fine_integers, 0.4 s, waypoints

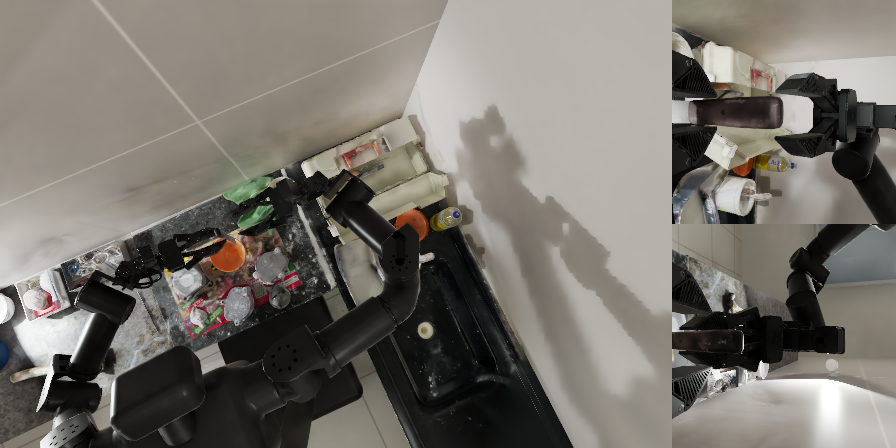R 380 -193 375, -2 98 -21, 100 2 0, 45. L 379 -120 317, 3 -96 -27, -100 -4 1, 25. Camera 134 -370 1490, 13 -5 -99, -39 -92 0
37961,-19334,37506,-13483,-13753,-10854,4456,37904,-12031,31747,14403,-13755,10813,2478

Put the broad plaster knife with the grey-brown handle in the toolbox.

37945,-14224,36475,-13492,-13765,-10861,4498,37955,-12360,32066,14335,-13818,10857,0
